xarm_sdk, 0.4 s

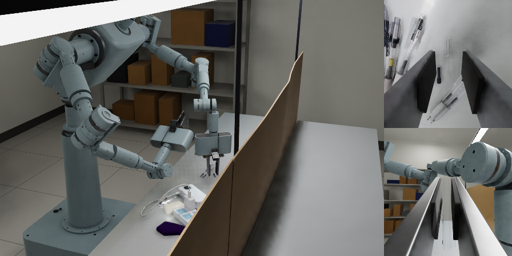R 388 -80 300, 8 88 47, 99 -10 1, 9. L 498 -31 37, 0 1 -100, -85 -52 -1, 29. Camera 1001 -1676 867, -32 88 -34, 94 34 0
right.set_servo_cartesian([388.5, -80.5, 299.8, 1.4, -62.2, -97.0])
right.set_gripper_position(91)
left.set_servo_cartesian([498.2, -30.7, 36.9, -179.7, 0.2, -58.6])
left.set_gripper_position(282)

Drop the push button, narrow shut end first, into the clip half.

right.set_servo_cartesian([388.6, -80.5, 299.9, 1.3, -62.2, -96.9])
right.set_gripper_position(34)
left.set_servo_cartesian([498.2, -30.7, 36.9, -179.6, 0.1, -58.7])
left.set_gripper_position(199)
